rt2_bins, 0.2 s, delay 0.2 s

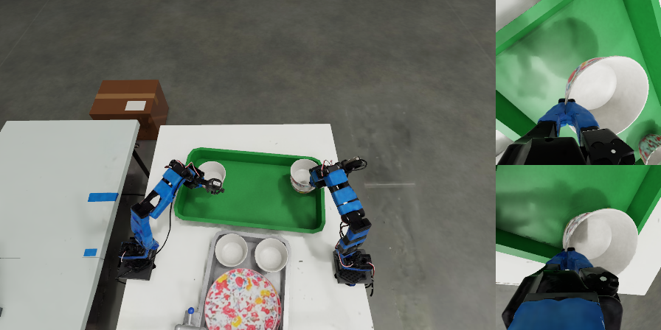R 244 -214 144, 26 12 -96, 88 37 29, 2. L 227 152 132, 25 -20 -95, 77 -56 31, 3. Camera -199 -33 934, 53 4 -85, 5 -100 -1

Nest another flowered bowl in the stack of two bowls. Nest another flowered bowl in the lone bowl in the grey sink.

0 109 138 131 127 130 147 255 109 118 130 127 128 111 255
